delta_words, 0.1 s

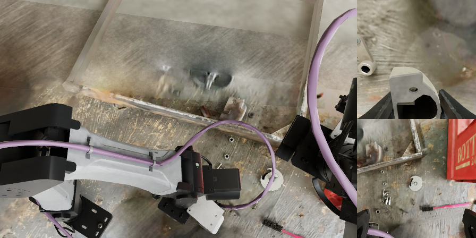R 231 477 159, 22 88 42, 86 2 -50, 90. L 9 744 129, -1 100 0, -54 -1 -84, 39. Camera 796, 0 91 42, 100 0 0

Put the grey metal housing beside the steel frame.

R right 0 L left 37 up 18 away 27 ccw 4 close 39
